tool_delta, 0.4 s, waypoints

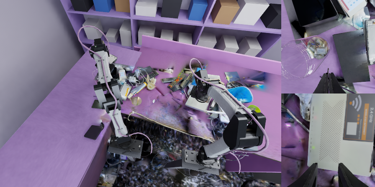R 379 709 418, 26 92 29, 86 -9 -50, 24. L -226 632 566, -13 95 30, 87 25 -42, 1. Camera 831, 0 85 53, 100 0 0

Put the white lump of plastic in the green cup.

R457413496503481491501 L482424518509505475499
